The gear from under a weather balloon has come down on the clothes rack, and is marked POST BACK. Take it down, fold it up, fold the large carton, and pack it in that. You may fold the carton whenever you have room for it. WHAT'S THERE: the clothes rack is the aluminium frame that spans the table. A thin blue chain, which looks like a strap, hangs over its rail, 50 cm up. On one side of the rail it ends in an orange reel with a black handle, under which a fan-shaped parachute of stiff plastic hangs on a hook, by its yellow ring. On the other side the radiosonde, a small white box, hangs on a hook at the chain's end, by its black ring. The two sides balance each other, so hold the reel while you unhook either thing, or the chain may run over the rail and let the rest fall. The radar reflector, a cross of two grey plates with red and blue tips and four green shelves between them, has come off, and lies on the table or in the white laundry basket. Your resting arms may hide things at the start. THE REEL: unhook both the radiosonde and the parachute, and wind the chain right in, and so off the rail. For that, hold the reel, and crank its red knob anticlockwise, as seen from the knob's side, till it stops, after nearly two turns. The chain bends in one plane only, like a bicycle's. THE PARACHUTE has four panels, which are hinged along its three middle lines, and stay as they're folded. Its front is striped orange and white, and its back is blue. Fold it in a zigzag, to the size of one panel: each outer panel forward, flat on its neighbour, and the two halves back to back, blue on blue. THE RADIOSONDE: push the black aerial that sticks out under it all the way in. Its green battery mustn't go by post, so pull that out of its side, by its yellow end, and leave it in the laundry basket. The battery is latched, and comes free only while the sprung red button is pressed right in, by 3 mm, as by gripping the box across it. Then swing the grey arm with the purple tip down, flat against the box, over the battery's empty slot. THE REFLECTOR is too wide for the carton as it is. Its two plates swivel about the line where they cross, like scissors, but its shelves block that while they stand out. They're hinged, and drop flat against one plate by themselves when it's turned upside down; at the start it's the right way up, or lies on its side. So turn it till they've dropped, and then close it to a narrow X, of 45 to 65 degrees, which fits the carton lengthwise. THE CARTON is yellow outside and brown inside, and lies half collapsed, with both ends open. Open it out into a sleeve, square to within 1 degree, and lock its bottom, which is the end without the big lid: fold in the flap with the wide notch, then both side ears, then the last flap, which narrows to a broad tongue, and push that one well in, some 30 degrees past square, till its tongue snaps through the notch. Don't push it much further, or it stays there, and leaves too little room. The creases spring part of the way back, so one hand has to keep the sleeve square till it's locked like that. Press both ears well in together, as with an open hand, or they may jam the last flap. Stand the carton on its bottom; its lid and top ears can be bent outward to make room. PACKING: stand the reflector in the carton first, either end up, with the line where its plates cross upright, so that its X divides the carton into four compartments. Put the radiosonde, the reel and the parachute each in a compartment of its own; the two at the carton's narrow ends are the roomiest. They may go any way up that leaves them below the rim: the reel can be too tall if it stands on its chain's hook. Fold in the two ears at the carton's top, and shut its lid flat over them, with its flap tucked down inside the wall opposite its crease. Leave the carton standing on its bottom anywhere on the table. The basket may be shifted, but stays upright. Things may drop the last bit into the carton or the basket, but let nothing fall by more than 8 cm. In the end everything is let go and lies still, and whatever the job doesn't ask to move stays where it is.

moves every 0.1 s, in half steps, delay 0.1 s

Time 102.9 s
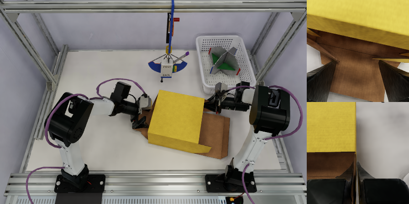C559 R554720381404517523524502597003 L497729367586551500501498400083

R498508499 L504496500
R498508499 L504496500
R498508499 L504496500
R498508499 L504496500
R498508499 L504496500
R498508499 L504496500
R498508499 L504496500
